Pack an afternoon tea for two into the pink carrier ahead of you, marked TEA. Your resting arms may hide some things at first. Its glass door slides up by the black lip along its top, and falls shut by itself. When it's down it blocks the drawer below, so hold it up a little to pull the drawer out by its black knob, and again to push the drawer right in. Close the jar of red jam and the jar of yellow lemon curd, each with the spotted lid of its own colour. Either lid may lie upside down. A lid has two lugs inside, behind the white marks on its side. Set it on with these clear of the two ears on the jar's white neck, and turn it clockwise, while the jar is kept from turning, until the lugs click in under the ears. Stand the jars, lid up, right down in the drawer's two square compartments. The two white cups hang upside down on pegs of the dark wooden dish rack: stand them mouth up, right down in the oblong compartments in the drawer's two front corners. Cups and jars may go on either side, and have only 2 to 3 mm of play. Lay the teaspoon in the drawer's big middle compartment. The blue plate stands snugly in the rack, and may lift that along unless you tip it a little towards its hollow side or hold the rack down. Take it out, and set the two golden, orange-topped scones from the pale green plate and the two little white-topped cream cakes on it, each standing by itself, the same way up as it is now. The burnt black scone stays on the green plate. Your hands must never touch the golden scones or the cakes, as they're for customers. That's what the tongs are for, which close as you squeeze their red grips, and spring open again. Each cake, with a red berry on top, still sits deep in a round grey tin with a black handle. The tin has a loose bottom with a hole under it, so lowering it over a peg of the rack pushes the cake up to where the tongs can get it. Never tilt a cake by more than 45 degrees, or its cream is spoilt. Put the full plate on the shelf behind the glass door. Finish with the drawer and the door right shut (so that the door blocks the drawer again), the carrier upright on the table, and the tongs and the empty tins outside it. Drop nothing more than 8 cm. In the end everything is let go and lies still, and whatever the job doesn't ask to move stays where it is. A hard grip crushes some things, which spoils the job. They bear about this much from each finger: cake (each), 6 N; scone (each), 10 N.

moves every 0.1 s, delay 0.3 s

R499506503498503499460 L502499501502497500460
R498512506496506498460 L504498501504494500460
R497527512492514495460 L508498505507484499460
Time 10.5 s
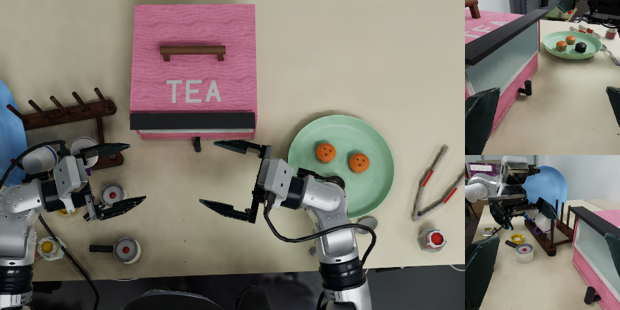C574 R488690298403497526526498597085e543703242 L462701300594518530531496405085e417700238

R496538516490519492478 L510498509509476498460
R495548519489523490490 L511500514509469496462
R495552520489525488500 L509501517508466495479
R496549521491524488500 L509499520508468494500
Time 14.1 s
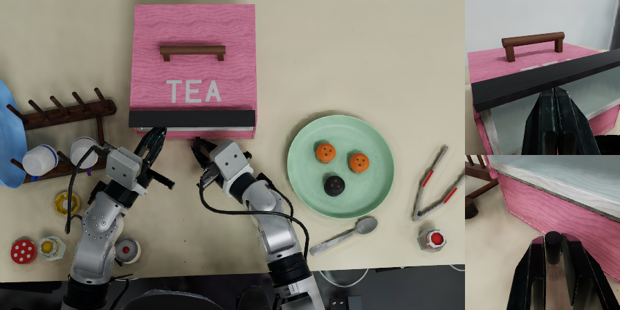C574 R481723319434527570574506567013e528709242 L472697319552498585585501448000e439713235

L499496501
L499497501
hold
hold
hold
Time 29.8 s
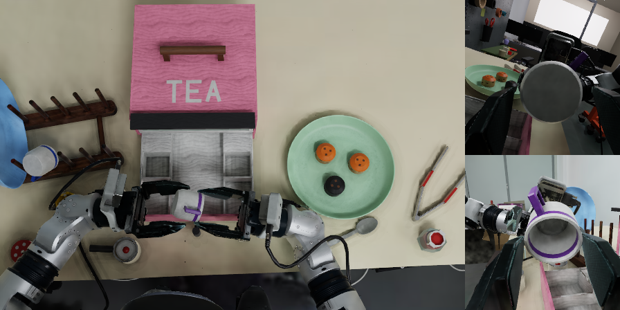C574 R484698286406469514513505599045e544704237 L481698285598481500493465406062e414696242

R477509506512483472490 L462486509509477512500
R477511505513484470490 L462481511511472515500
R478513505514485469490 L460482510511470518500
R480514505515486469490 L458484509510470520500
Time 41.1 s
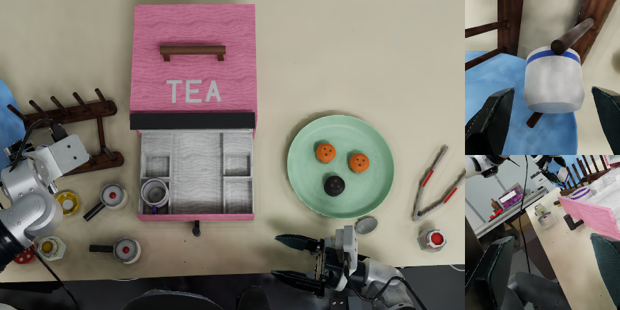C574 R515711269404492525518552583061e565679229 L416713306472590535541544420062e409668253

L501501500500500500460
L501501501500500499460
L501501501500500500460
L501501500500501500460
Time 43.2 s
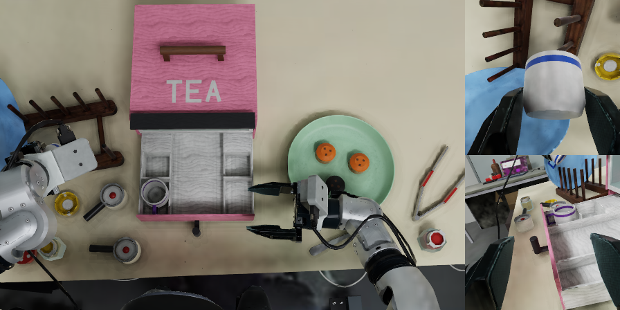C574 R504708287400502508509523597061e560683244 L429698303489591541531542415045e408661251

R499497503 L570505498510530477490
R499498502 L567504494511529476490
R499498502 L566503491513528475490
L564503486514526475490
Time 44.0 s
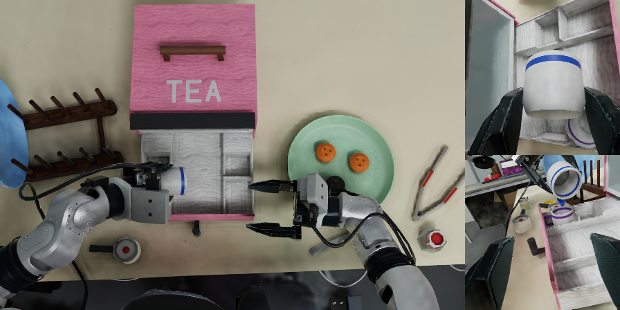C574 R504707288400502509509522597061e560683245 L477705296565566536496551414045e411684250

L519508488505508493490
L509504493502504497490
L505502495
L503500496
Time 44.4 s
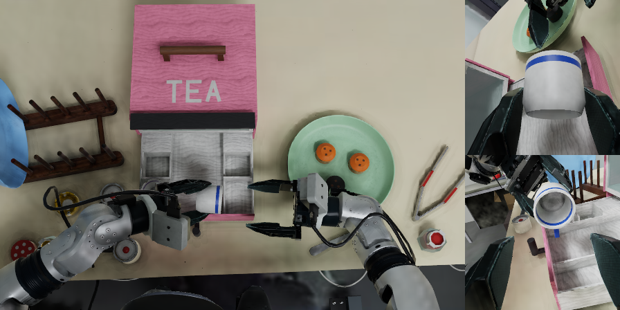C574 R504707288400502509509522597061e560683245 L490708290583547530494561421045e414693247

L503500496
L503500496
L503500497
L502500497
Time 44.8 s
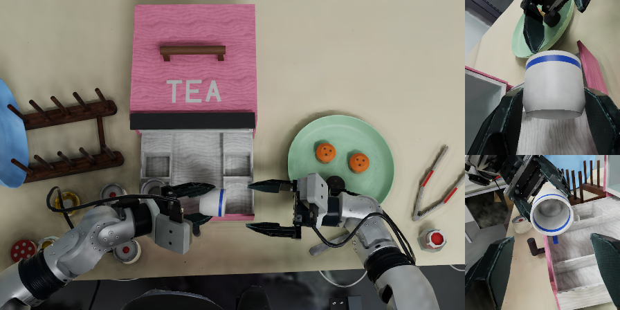C574 R504707288400502509509522597061e560683245 L492709289584545529493563423045e415694247

L501500498
hold
hold
hold
R495500500
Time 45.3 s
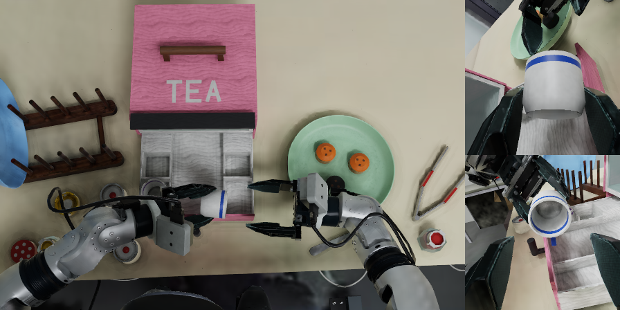C574 R504707288400502509509522597061e560683245 L492709289585545528493563423045e415694247

R490500500
R482500500
R478501499500500501500
R479501498
R482501498
R488501499
R492501498
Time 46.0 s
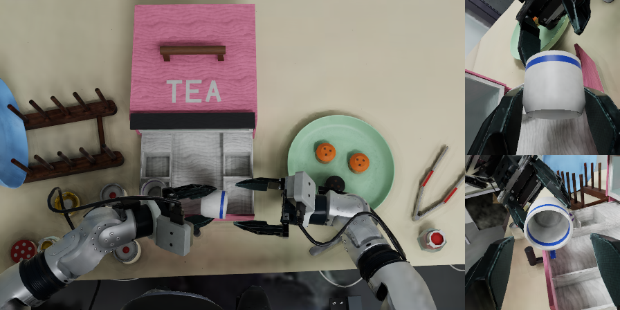C574 R498707288400501509509521597061e559684246 L492709289585545528493563423045e415694246

R496501498500499500460
R497500498500499501460
R499500499500500501460
R499501500500500500460
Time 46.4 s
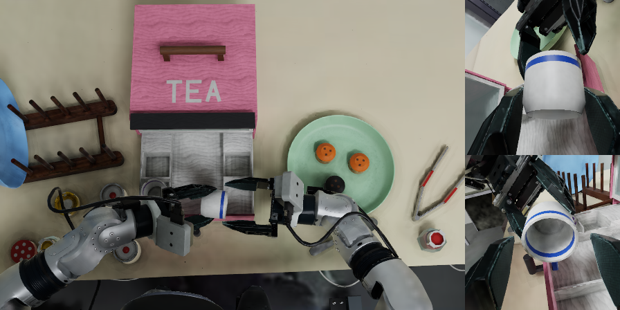C574 R495707289400501509510521597061e558685247 L492709289585545528493563423045e415694246

R499501500500500500460
R499501499500500500460
hold
hold
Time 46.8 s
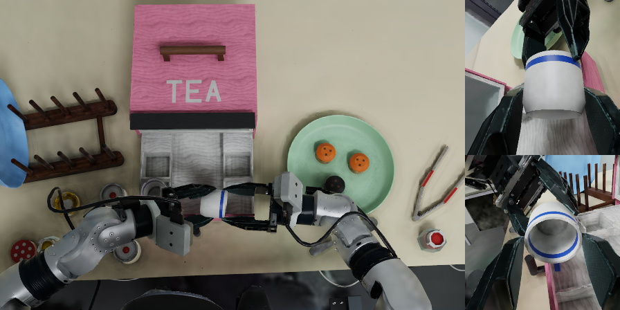C574 R494707288400501508508521597045e558685247 L492709289585545529493563423045e415694246

hold
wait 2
L501499500500500500518
L501499500500500500518
L501499500500500500515
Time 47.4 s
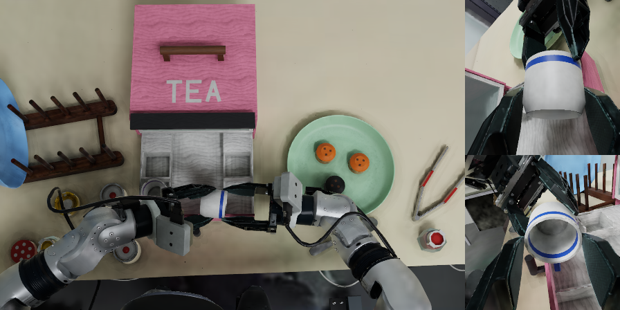C574 R494707288400501509508521597045e558685247 L492709289585545529493563423045e415694246

hold
hold
hold
hold
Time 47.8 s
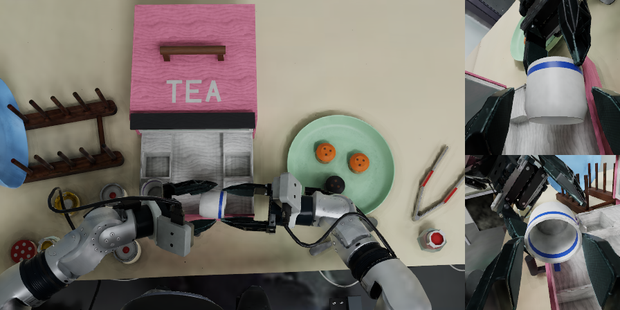C574 R494707288400501509509521597045e558685247 L492709288585544528493563423061e415694247

hold
hold
L496498498
L492496497
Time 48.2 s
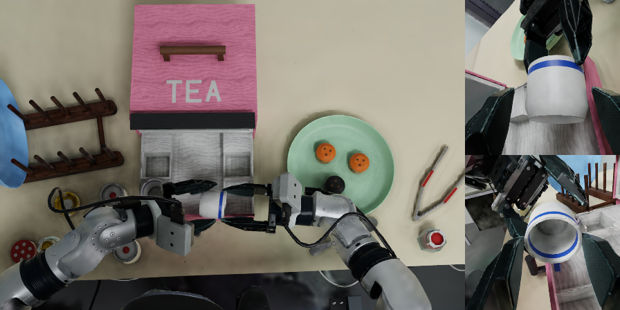C574 R494708288400501508508521597045e558685247 L492709289585545528493563423062e415694246

R500498503502499498490 L483492494
R500497505504497496490 L477488492499499499500
R498496507510492490490 L468488492495495499500
R498496508515489485490 L462488494491492499500
R497498507519485480490 L450493495485487499500
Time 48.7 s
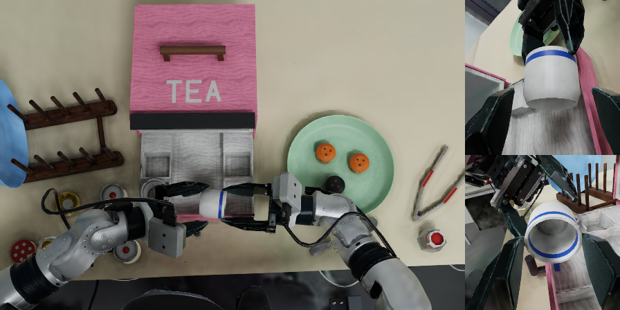C574 R494707288400502508508520598045e557685248 L488708287584546528492562422062e412691244

R498502505520483477490 L443496496481483498500
R499503503521481475490 L437499495480481497500
R500503502522481474490 L435500496482481496500
R501503502522481475490 L433501493485480494500
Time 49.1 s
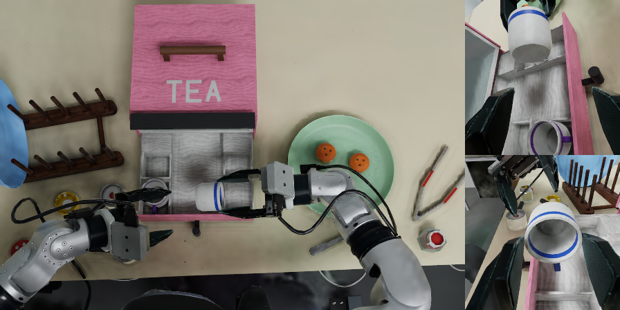C574 R492705291402519494494501600045e556680254 L472708284579553530501548412062e405681233

R502503502522481475490 L432503491488480494500
R503503502522480475490 L432506485490478494500e510508463
R504502503522480475490 L432509480491478495500e512509466
R506503504522480476490 L433514475492476496500
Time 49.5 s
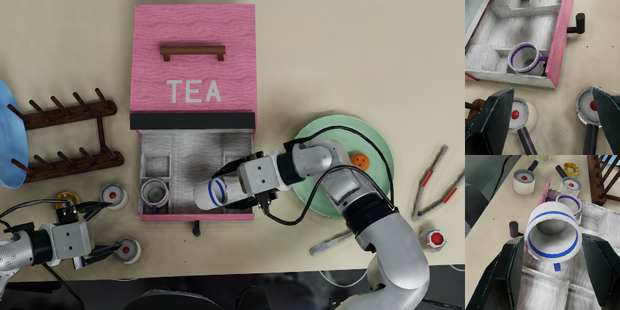C574 R492705292416551482468481593045e553672260 L449712279574559532524522405062e404672220

R507503505522480476490 L433518473492475497500
R508503505522479476490 L435521474494474497500
R509502504522478477490 L437523476494474497500
R511503503521477477490 L451520481495479499500
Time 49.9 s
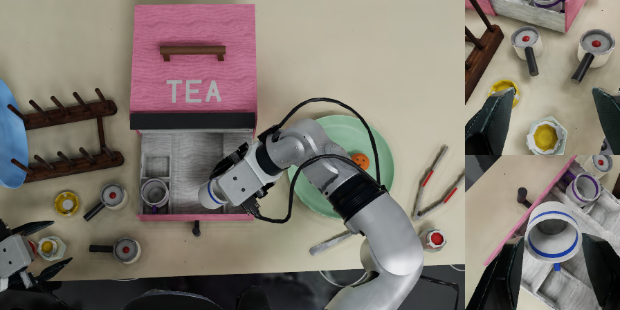C574 R494705293441578480439473574045e549666265 L427716273567559545550508414062e407675208

R512503503520476477490 L464517484496484499500
R513503501518476477490 L480510489497490500500
R514504499515476478490 L488506492498495500500
R511504498510481483490 L494503494498497501500
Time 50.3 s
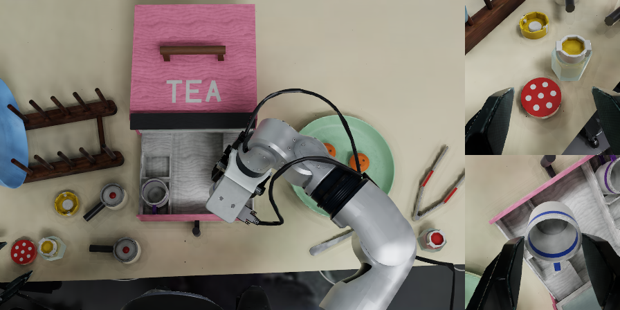C574 R497706294471595489415479548045e546661268 L409723267556559558571502430062e410679205

R509503498507486487490e492485502 L494502495
R505501500504493493490e495487501 L496502495
R502500500502497497490 L496502495
L496501497
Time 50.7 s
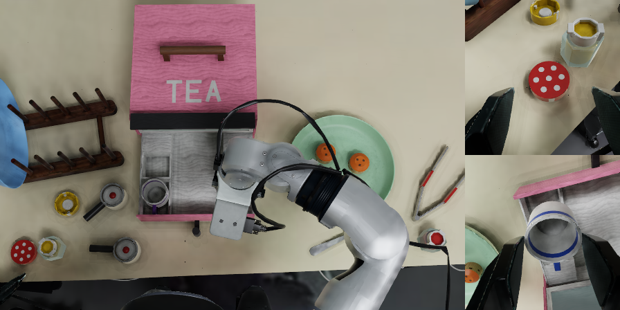C574 R501707293496600499402496521045e543657270 L406724266553560560574501433062e410680204

L497500498
R499499502 L497500499
R499498502
R499498502
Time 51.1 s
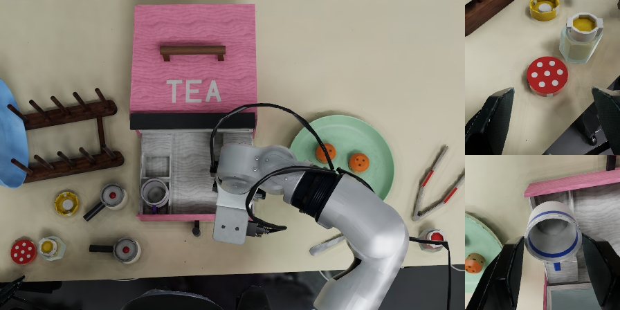C574 R502708292501600500401501516045e542655270 L405725265552561560575501434062e410679204

hold
hold
hold
R500501499
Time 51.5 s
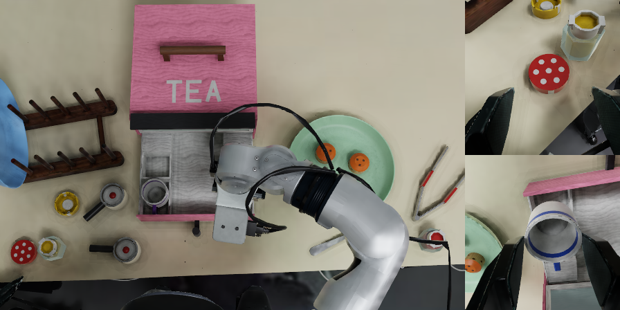C574 R502708292501600501401501516045e542655270 L405725265552561560576501435062e410679204

R500503498
R500504497
R501506498
R502507499e498494500
R502507500e498494500
R502507500
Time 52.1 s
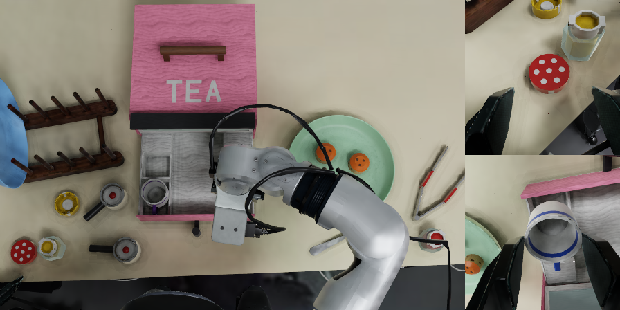C574 R502708292500600501401500516045e542654270 L405725265551561560576501435062e410679204

R501508498
R500508499
R501508500
R501508500
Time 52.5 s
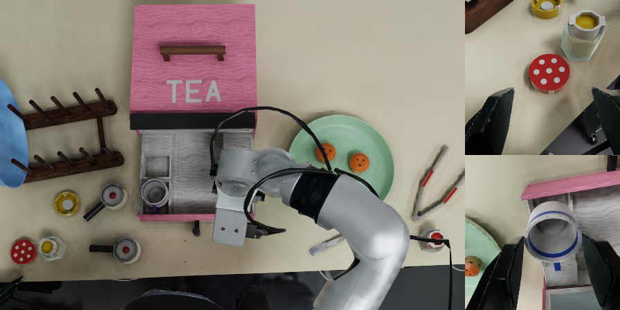C574 R502710292500600501401500516045e541653270 L405725265551561560576501435062e410679204

R501507500
R501507500
R501508500
R501508500
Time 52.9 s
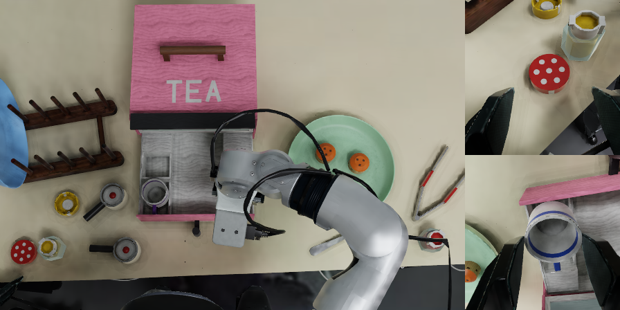C574 R502712291500600500401500516045e541654270 L405725265551561560576501435062e410679204

R500508500
R500508500
R501508501
R501509501
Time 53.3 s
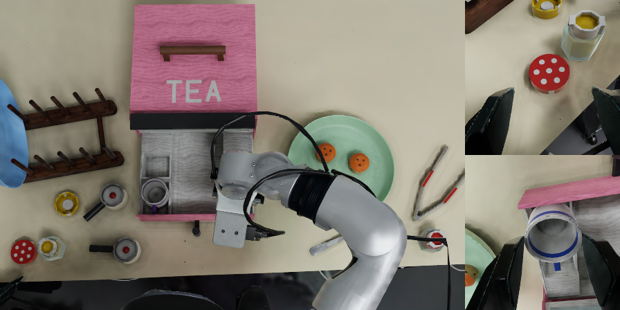C574 R502714291500600500401500516045e541655270 L405725265551561560576501435062e410679204

R501510501
R500509501
R501508501
R501509501
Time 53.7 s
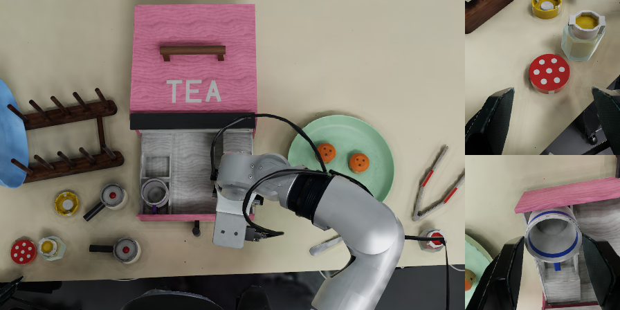C574 R502717291500600500401500516045e541656271 L405725265551561560576501435062e410679204

R501508501
R500508501
R501508501
R501506500
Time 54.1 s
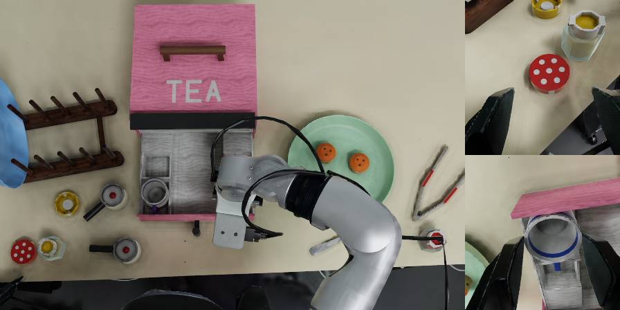C574 R502719291500600500401500516045e540658271 L405725265551561560576501435062e410679204

R501503500
hold
hold
hold
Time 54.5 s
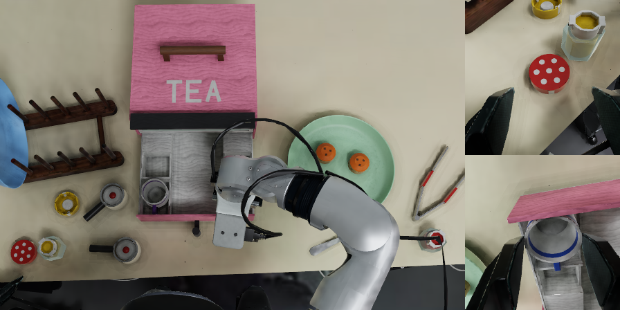C574 R502721292500600500401500516045e540659271 L405725265551561560576501435062e410679204

hold
hold
hold
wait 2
R500501500500500499514
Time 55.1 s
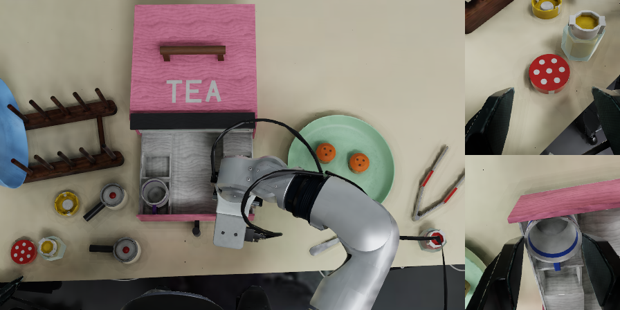C574 R502721292501600501401500516045e540659271 L405725265551561560576501435062e410679204

R500500500500500499514
R500500500500501500512
hold
hold
hold
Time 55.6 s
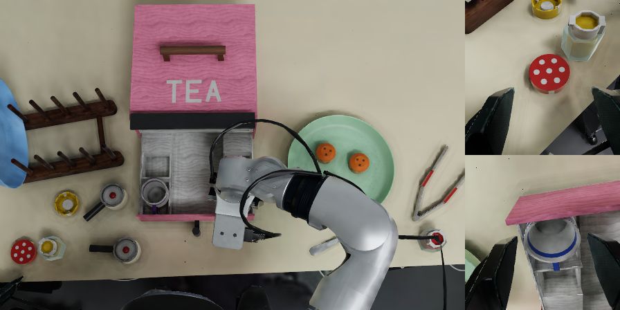C574 R501722292501600501401501516057e540659271 L405725265551561560576501435062e410679204

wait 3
R500495500
R500491500
R501482501499502501500
R501475502498503502500
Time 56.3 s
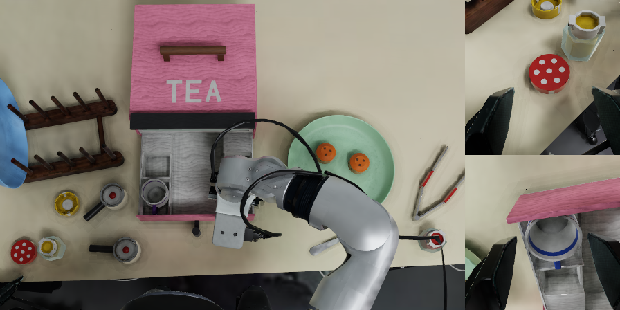C574 R502721292501600501401501517057e540659271 L405725265551561560576501435062e410679204

R508477507495512507500
R513483513493520511500
R522491519490528515500
R526497522489531517500
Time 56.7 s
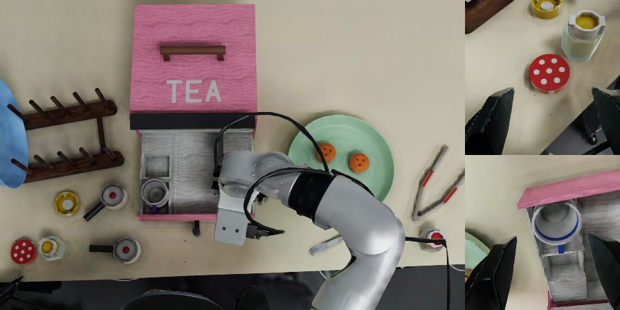C574 R503716293500600500402500521057e542657270 L405725265551561560576501435062e410679204

R532500524490533518500
R536501524491533519500
R540502522493534520500
R543502520495534521500
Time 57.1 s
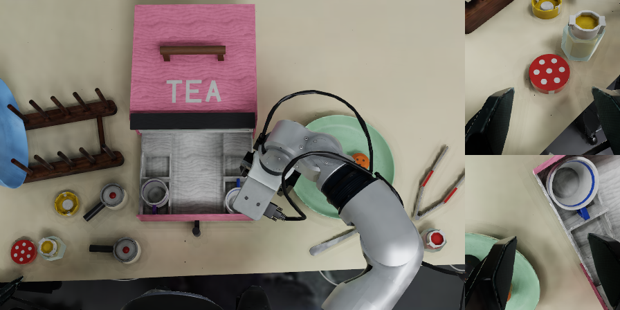C574 R513714298483598492416490553057e547658267 L405725265551561560576501435062e410679204

R547500514498534521500
R548499511500534521500
R550497505503535521500
R550497501504535522500
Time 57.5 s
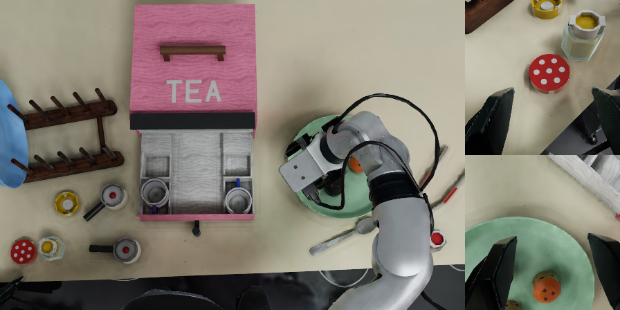C574 R528717304458591495449481584057e552664262 L405725265551561560576501435062e410679204

R552495494506535521500
R552494491507535520500
R554493483507535519500
R554492480507536518500
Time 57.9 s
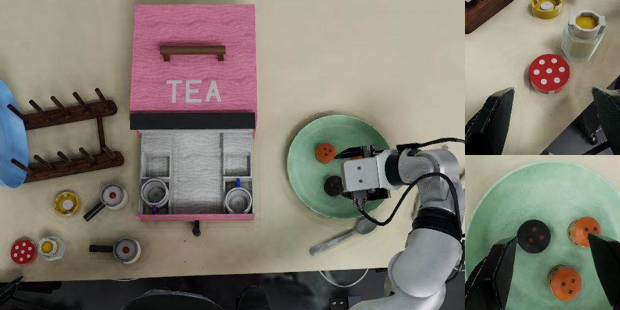C574 R546719302441578518495474596057e558671255 L405725265551561560576501435062e410679204

R556491472506536516500
R556491469505537516500
R554494465503537516500
R553496462501537516500
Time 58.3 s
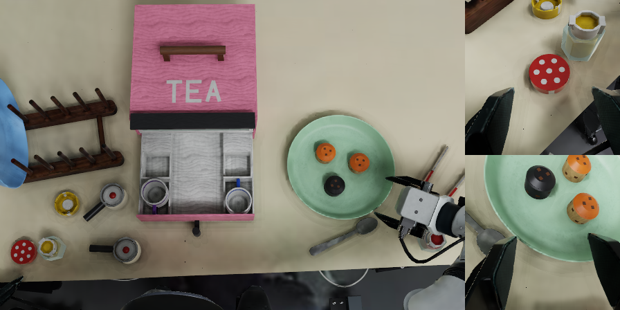C574 R564720293439564547541474587057e563676242 L405725265551561560576501435062e410679204

R546503463499536515500
R537511466498534516500
R522515477498525514500
R515514486499518510500
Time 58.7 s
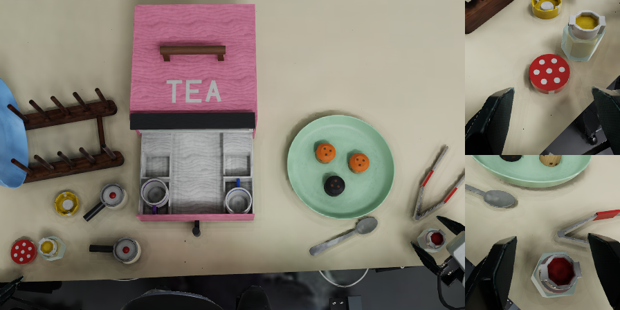C574 R580720280452554569575484564057e565678231 L405725265551561560576501435062e410679204

R511508491498510504500
R508504492498505500500
R506501493498502499500
R505501494
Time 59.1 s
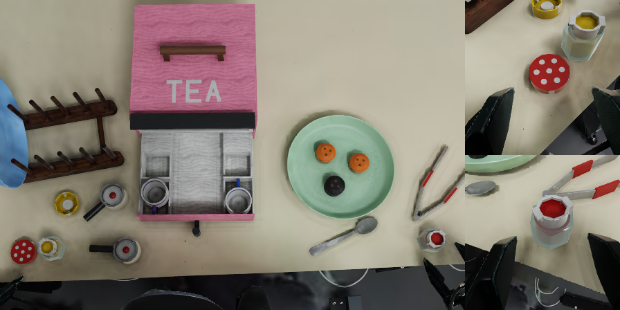C574 R587725272468547582593501536057e564682224 L405725265551561560576501435062e410679204

R505501494498501498500
R504501494498501498500
R503501495
R501500498
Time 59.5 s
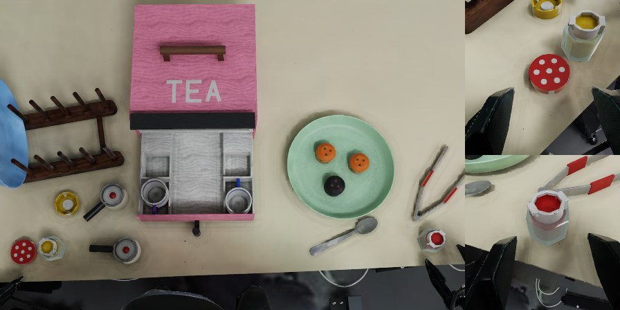C574 R588726272469547583594502533057e563683224 L405725265551561560576501435062e410679204

hold
hold
hold
hold
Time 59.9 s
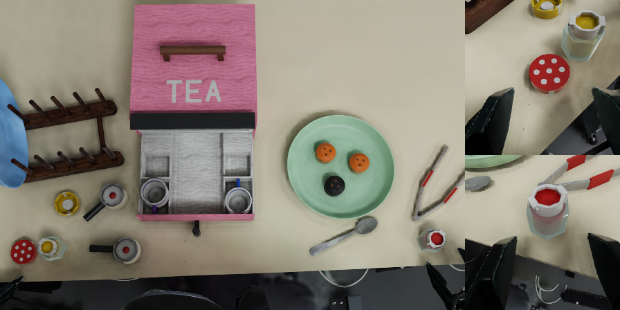C574 R589726270470548582594502533057e564683224 L405725265551561560576501435062e410679204

hold
R500500500499500498500 L501500500500499500500
R500500499499500497500 L501500501500497501500
R496500499499501494500 L501500501500493501500
R494500499500503491500 L500500501499489501500
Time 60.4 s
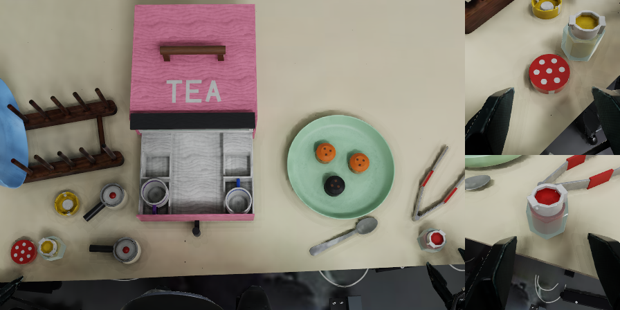C574 R589726270470548582594502533057e564682224 L405725265551561560576501435062e410679204

R490499501501507491500 L500499500499489500500
R488499503504511494500 L501498501500491499500
R487499502505518497500e501477488 L501498501501495499500
R487500502506523500500e500481490
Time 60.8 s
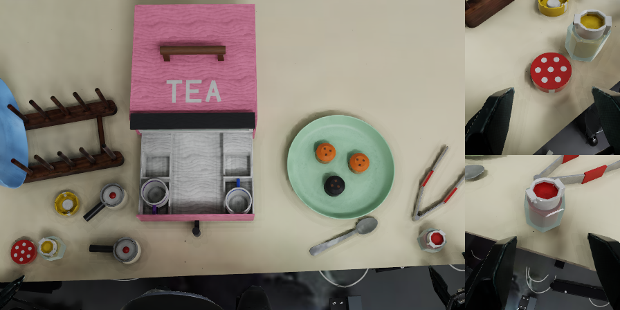C574 R590725269479553582595493529057e565674220 L405725265545562564581501441062e411678201

R485497507508528502500
R485494512510532503500
R485500505507537505500
R484502502506538507500
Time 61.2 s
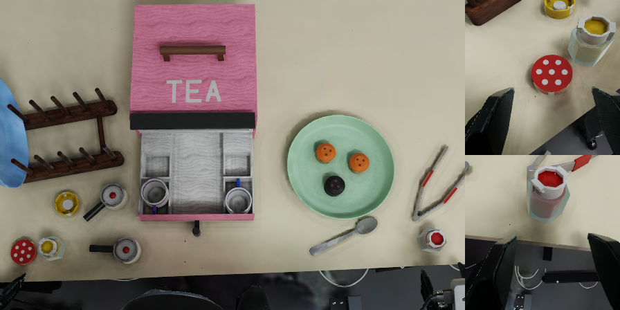C574 R588726267503552585599486505057e566665216 L405725265542562566584501446062e412677200

R484504502506537509500
R484504502506535510500
R486504501505527508500
R488501502504518506500
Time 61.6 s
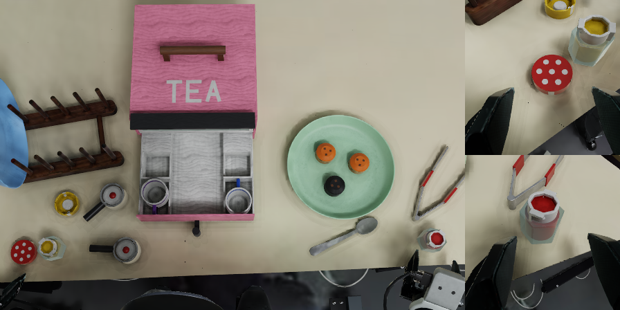C574 R585725270540544580591491459057e566664217 L405725265542562567584501446062e412677199

R492500502502508503500
R494499503501502502500
R494498503
R494498503
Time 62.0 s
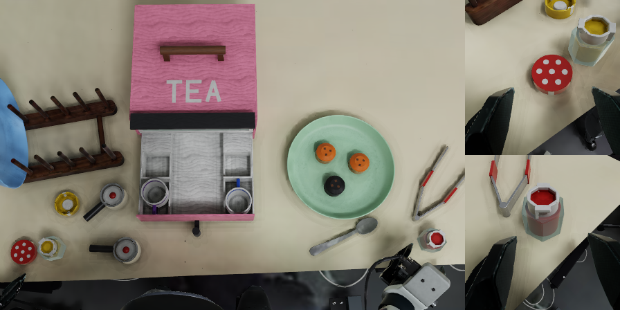C574 R583726270561544566573500432057e566670216 L405725265542562567584501446062e412677199

R495498503
R495499503
R496499502
R497499501
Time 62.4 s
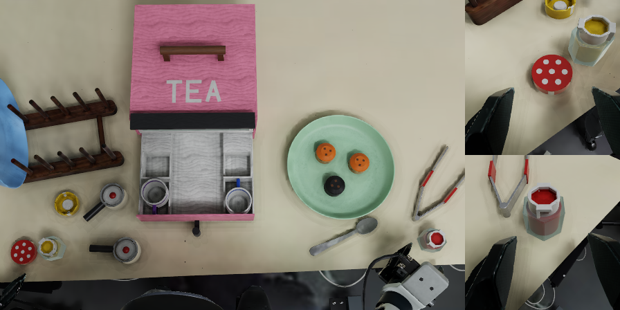C574 R582726270562544565572500431057e566670216 L405725265542562567584501446062e412677199

R498500501
hold
hold
hold
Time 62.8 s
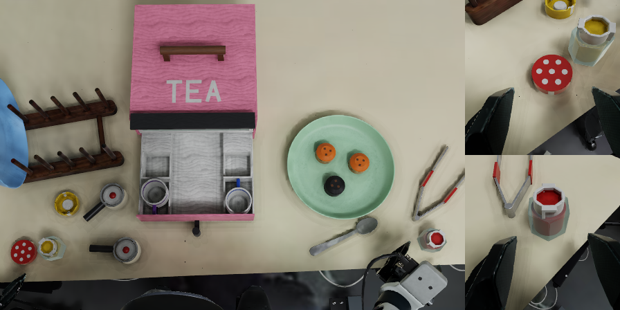C574 R582726271561544566573501431057e566670216 L405725265542562567584501446062e412677199

hold
R503502504 L502504504
R506504507501500500500 L504507508499501500500
R511508511501500499500 L507512512
R514510513 L509516512497503501500
R514509513501500499500 L508516511497503502500
